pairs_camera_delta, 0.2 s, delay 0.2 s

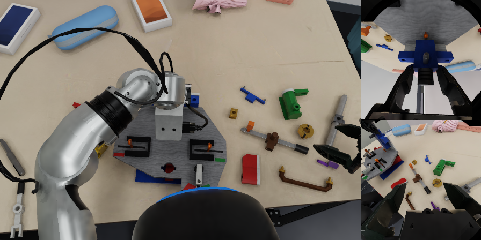R 316 38 632, -59 -28 75, 78 -45 44, 80. L -17 -54 636, 3 -5 100, -100 -5 3, 44. Camera 696, 0 -46 -89

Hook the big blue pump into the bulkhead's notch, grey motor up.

R: position x=+0 y=+0 z=+0 | L: position x=-1 y=+7 z=+13 rotation rx=-0.2 ry=-0.2 rz=-0.1 grip=-44
